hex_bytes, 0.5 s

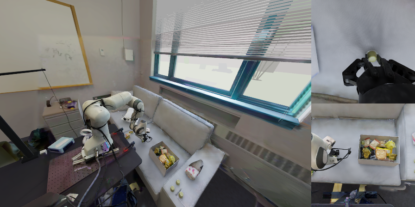R -107 1057 916, -1 100 0, -79 -1 62, 36. Camera 1075, 3 45 89, 100 -6 0

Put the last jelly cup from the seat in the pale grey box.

80E7FF5AB8157F281CD76
